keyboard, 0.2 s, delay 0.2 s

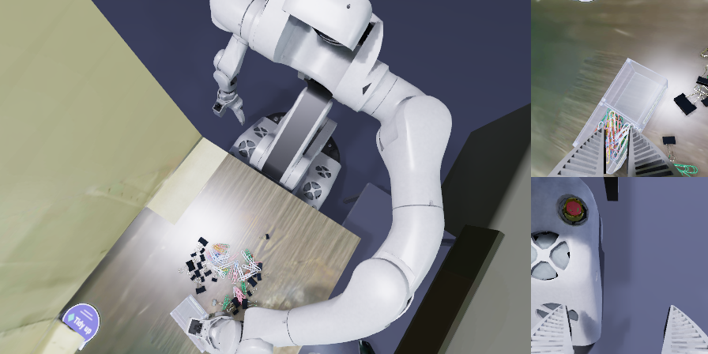R -164 1280 540, -5 100 -8, -84 0 55, 119. L -196 957 -310, -44 87 -21, 21 33 92, 27. Base. Camera 1047, 0 98 18, 100 0 0

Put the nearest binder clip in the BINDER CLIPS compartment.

L> d34 f4 w45 i3 q4 l1 z2
